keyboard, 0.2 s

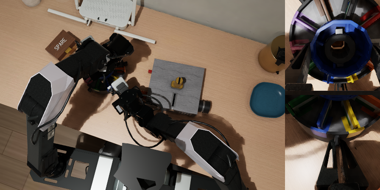R -85 890 220, -50 61 62, 78 1 62, 6. L -143 852 295, -20 94 29, 82 0 57, 79. Camera 929, 0 98 22, 100 0 0

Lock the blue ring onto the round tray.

R> d1 x6 L> r1 e7 x41
